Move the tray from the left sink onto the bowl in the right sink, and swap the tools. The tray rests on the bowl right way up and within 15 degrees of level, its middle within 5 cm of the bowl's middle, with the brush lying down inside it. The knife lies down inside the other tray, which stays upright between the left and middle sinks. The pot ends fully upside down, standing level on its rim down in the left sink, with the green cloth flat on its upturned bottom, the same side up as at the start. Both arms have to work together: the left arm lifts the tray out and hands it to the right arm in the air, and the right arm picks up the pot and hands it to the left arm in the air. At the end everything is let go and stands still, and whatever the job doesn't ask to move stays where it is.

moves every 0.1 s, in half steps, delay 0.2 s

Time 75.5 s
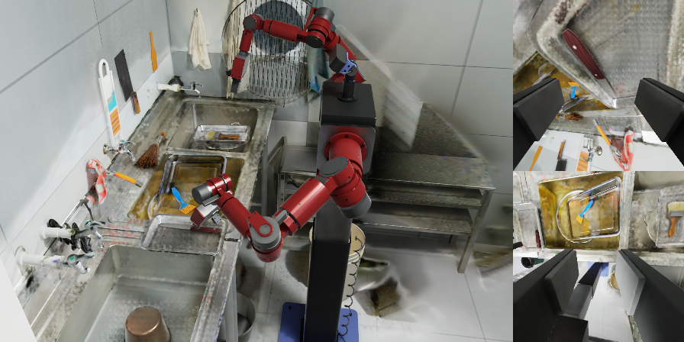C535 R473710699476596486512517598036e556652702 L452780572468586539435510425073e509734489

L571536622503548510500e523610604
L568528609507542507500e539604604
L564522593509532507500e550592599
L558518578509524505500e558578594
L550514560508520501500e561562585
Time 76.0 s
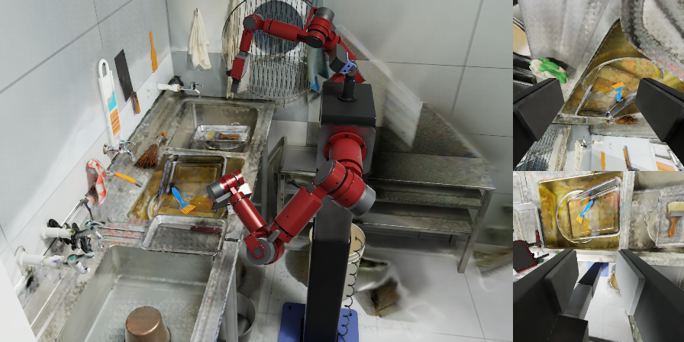C535 R473710699476596486512517598036e556652702 L471790606479583552406499465073e514763517

L542512545508514499500e557548574
L534512532506508497500e552536560
L525510521504506498500e538522544
L514506512e521512524
L507502505e509504509
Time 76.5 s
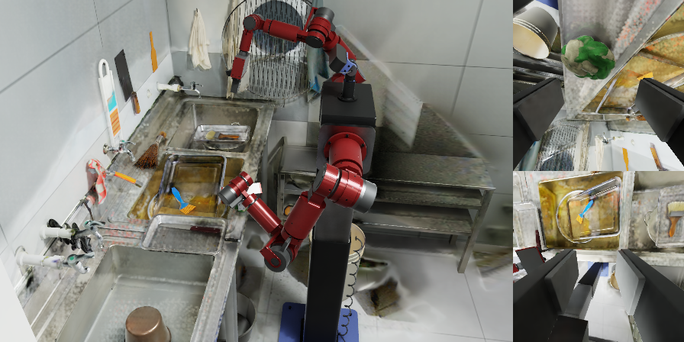C535 R473710699476596486512517598036e556652702 L480794616486580558403500477073e527776534

hold
hold
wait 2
L502512498e505504495
L503534494e519512488
L505538493e521512487
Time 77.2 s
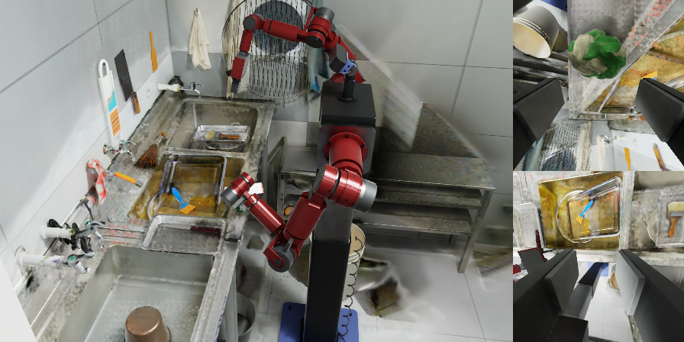C535 R473710699476596486512517598036e556652702 L481794617486580559403500477073e529778536

L505520495e509506493
L504504498
hold
hold
hold
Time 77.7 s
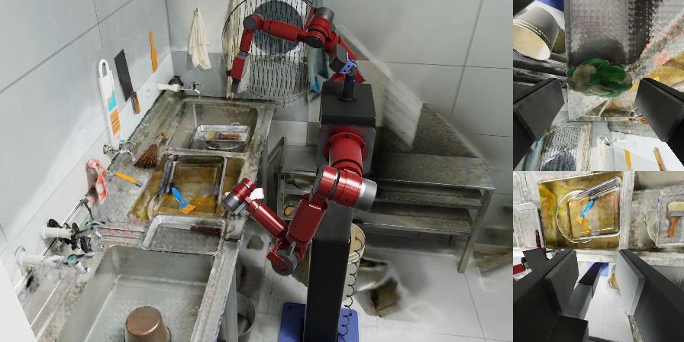C535 R473710699476596486512517598036e556652702 L482799616486580559403500477073e532779534

L500500500500500500464
L500500500500500500464
L500500500500500500481
L500500500500500500492
L500500500500500500492
L500500500500500500492
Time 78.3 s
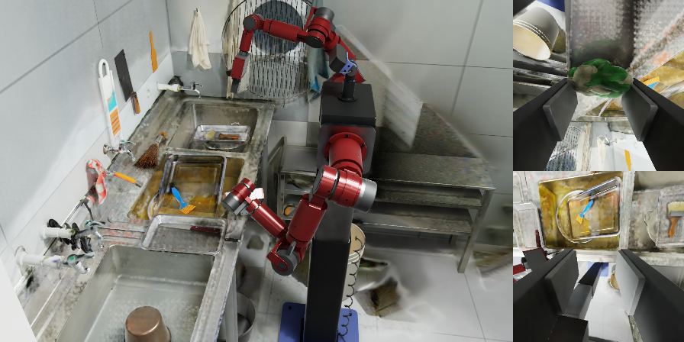C535 R473710699476596486512517598036e556652702 L482799616486580559403500477045e531779534

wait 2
L484478482500498500490
L468454466500496500490
L447442450500482502490
L436436439500470502490
L438438437500466500490
L440442439500464502490
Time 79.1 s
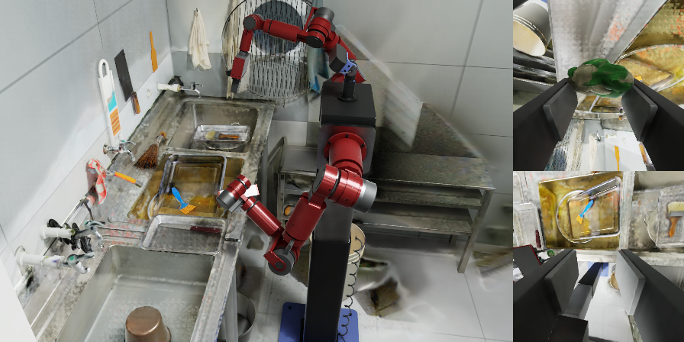C535 R473710699476596486512517598036e556652702 L474790607481580557405501468045e526776532

L442444441500462502490
L444444440500462500490e461470481
L446440436500466502490e457464475
L445438428498466502490
L450444436498472502490
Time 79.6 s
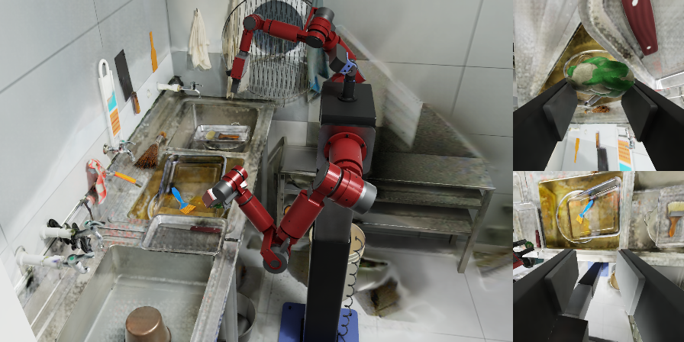C535 R473710699476596486512517598036e556652702 L459775590463580547423501437045e517770529

L457448445500480502490
L478472468500490502490
L493492493
hold
hold
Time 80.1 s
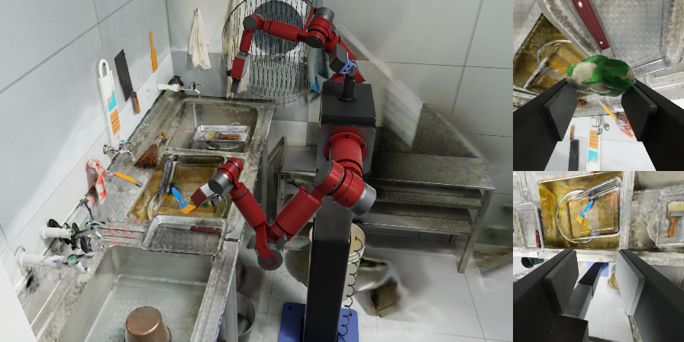C535 R473710699476596486512517598036e556652702 L449763577454580539436500423045e510763526

hold
L491502495502498500490e500500500
L465508480504488498490e500500496
L434518456506476497490e499500490
L409528431508468499490e502502484
L395544404508460497490e502502480
L390560375508454497490e503502475
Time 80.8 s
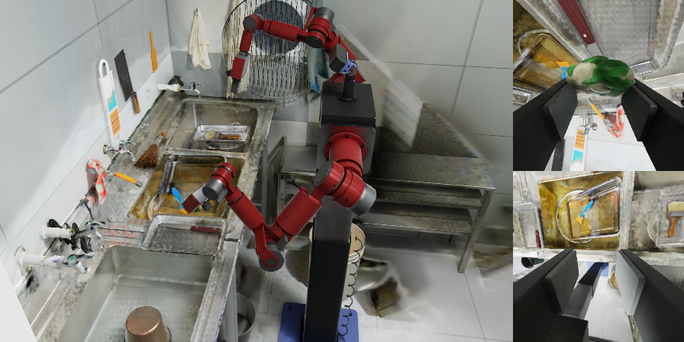C535 R473710699476596486512517598036e556652702 L435767568448578534449504414045e510763523

L395572350506450497490e503502473
L411586332501450496490e503500473
L430590323498452496490e503500473
L452594323496456497490e503500473
L474592334494460497490e503500475
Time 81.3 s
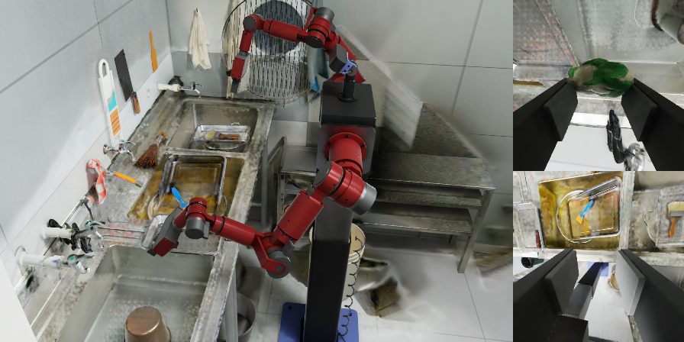C535 R473710699476596486512517598036e556652702 L409784531439578513489507401045e511763518

L492582354491466495490e503498477
L503568379493474495490e502498482
L507552410496482497490e502498486
L506530451498490498490e503500492
L504510483e502500498
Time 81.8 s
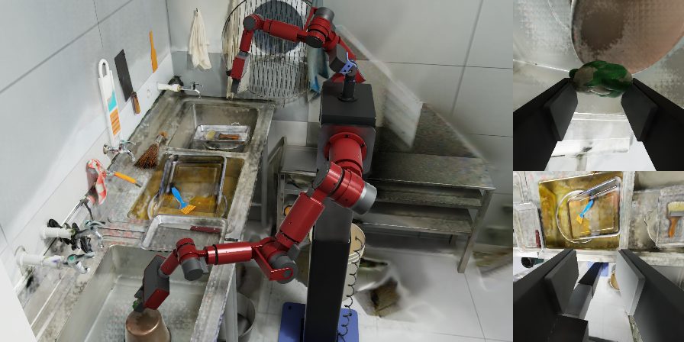C535 R473710699476596486512517598036e556652702 L404807489441580487523501403045e511763512

hold
hold
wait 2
L500510500e500502502
L500528500e502504504
L500532500e504504503
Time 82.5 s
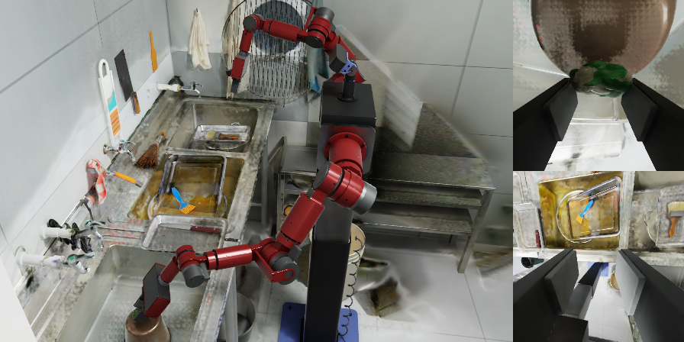C535 R473710699476596486512517598036e556652702 L405808487441580485524500403045e512763511

L502516502e502502502
hold
hold
hold
hold
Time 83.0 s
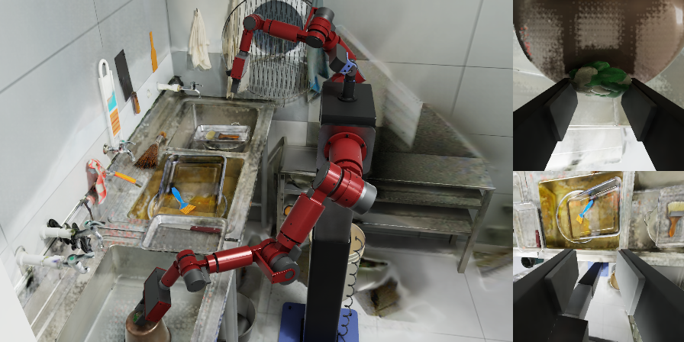C535 R473710699476596486512517598036e556652702 L405813487442580485524500403045e512764512

L500500500500500500528
L500500500500500500528
L500500500500500500514
hold
hold
hold
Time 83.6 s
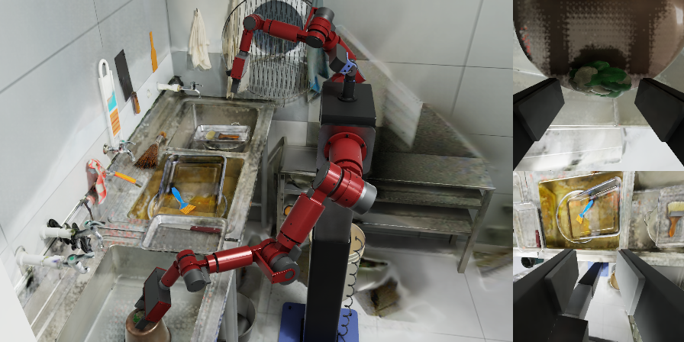C535 R473710699476596486512517598036e556652702 L405813487442580485524500403072e512764511

L502476500
L504452501
L525428507
L546414512
L552414512
L554412513
L554412513
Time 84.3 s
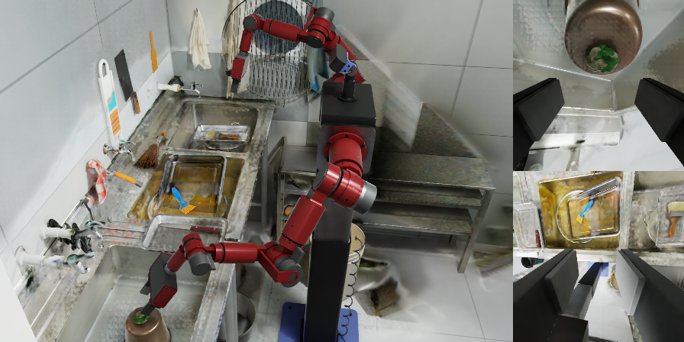C535 R473710699476596486512517598036e556652702 L412796490442580486524500403072e514766510

L552410514
L546418512
L539428509
L519460504
L500490498
